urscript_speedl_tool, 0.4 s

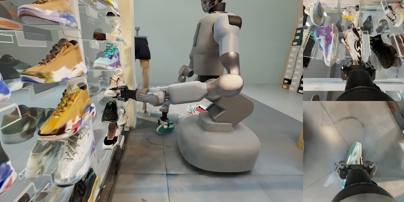R 125 780 1524, -7 100 -1, -84 -5 54, 103. L -243 234 909, -92 2 39, 1 100 -2, 34. Camera 831, 0 30 95, 100 0 0

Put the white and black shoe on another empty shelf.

speedl(in_tool([0.002, -0.001, 0.002, 0.00, 0.00, 0.00]), a=5) # right
rq_move(1) # right
speedl(in_tool([-0.017, 0.025, 0.040, 0.00, 0.00, 0.00]), a=5) # left
rq_move(255) # left
